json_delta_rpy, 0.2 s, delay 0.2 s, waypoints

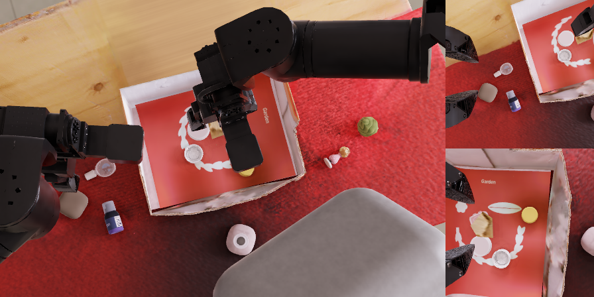R 400 -21 71, 0 0 -100, 0 100 0, 61. L 379 229 182, 0 1 -100, -93 38 0, 42. Camera 152 61 1158, 18 -6 -98, -32 -95 0

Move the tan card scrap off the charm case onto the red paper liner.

{"right": {"position": {"x": 1.0, "y": 0.2, "z": -20.1}, "rotation": {"roll": -0.3, "pitch": -0.2, "yaw": 0.1}, "grip": 0.64}, "left": {"position": {"x": -0.2, "y": 0.5, "z": -0.2}, "rotation": {"roll": -0.1, "pitch": -0.1, "yaw": -0.1}}}
